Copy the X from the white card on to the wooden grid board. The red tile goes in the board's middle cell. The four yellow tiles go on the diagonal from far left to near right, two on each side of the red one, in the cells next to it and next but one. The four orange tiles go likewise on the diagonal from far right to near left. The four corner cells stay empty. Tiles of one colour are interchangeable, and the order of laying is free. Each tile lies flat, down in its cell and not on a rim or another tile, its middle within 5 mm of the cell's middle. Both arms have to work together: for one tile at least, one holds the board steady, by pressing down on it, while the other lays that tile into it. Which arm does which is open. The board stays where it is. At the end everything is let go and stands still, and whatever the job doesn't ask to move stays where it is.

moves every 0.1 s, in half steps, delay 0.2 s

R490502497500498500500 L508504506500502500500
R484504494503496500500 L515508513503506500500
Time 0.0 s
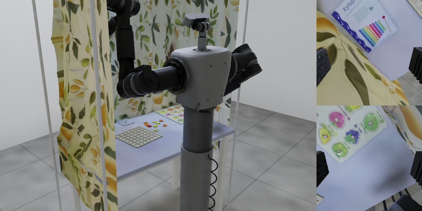C520 R569667779501600499600499496080e571665731 L406641657500600503600501496080e467515630

R466510487506490500500 L530522523503512500500
R449514480507484498500 L542532531504516498500e525516524
R431520473508480499500 L552546534507520498500e520520525
R419522468510478501500e497516451 L557558535506524500500
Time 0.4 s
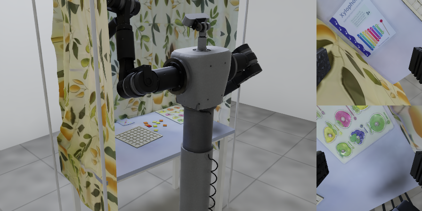C520 R562668777501600503600499503080e569665726 L411645662501600506599500487080e468516631

R409526462509474502500e506520456 L568568534505526497495
R406530465510470501500 L574574537508528496495
R400532460510470501500 L575580535507528495490
R394532455512470502500e504514459 L574586534507528495490
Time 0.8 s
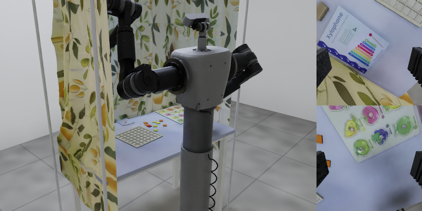C520 R545673772498600509598500519080e568667717 L422657669502599511595502470077e468519635

R393532456512470502500e514518475 L573588531505528494490
R397534460512470502500 L573588528505528494490
R402534461510472503500 L567586526505526494490e446554530
R402534458509474505500e506508492 L561584523504522493490
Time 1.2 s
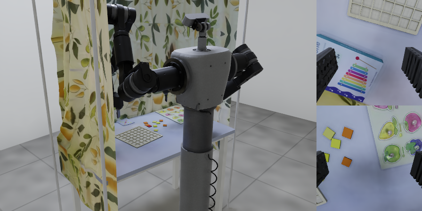C520 R519680763491598518590500544080e567670707 L438678677508598516585502447062e459529642

R410532463507478504500e509510511 L554578520502518494490
R421532472509480502500 L545574515502516494490
R431530476506484502500 L536564510501514496490
R438528474506486502500e503502518 L530558507501510496490
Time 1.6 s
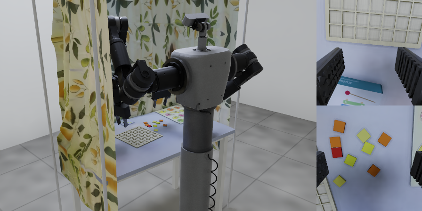C520 R499688755484597521581501559080e568670705 L449694682514598517576501435047e450540648

R453524481504490501500e508504533 L520546504501506498490
R468522494506494500500 L514536502500502497490
R481516497 L507522501500502497490
R491512498e510504532 L503512500500500500490
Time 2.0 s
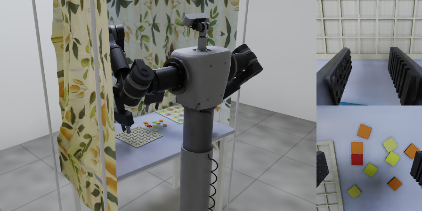C520 R487693750481596521576501565080e568671708 L453704684516597517573500431033e446549651

R499506502e511504533 L503504500500500500490
R505502510 L503500500500500500490
R503500503 L502500501500500500490
L502500501500500500491
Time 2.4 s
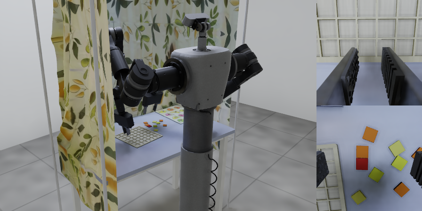C520 R486694749480596521576501565080e569671711 L453705684516597518572500431019e444551652

L502500501500500500493
L502500501500500500494
hold
hold
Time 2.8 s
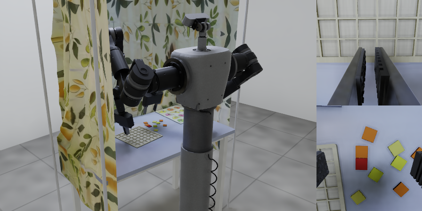C520 R486694749480596522576501565080e569671711 L453705684516597518572500431005e444551652

hold
hold
R483528496500500500495 L498512499
R464554490500502500495 L497524500
R464578493498502499490e505504512 L498536499
